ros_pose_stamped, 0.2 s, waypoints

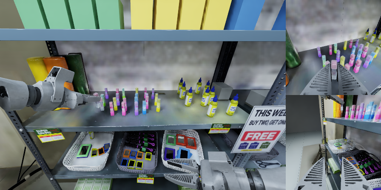R 330 -85 279, 35 87 -36, 93 -37 0, 49. L 532 241 490, 81 -34 -47, -38 -92 0, 19. Base. Camera 54 23 749, 89 0 -45, 0 -100 0
right_pose: {position: {x: 0.3301, y: -0.0851, z: 0.2786}, orientation: {x: -0.683, y: -0.460, z: -0.469, w: 0.319}}
right_gripper: {position: 0.0494}
left_pose: {position: {x: 0.5323, y: 0.2414, z: 0.4903}, orientation: {x: 0.841, y: -0.169, z: 0.504, w: 0.099}}
left_gripper: {position: 0.0186}
base: {forward: 0.0000, left: 0.0000, turn_left: 0.000}

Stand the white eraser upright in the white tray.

right_pose: {position: {x: 0.3301, y: -0.0851, z: 0.2786}, orientation: {x: -0.683, y: -0.460, z: -0.470, w: 0.318}}
right_gripper: {position: 0.0500}
left_pose: {position: {x: 0.5068, y: 0.2270, z: 0.5101}, orientation: {x: 0.820, y: -0.175, z: 0.534, w: 0.112}}
left_gripper: {position: 0.0140}
base: {forward: -0.0001, left: 0.0000, turn_left: 0.000}
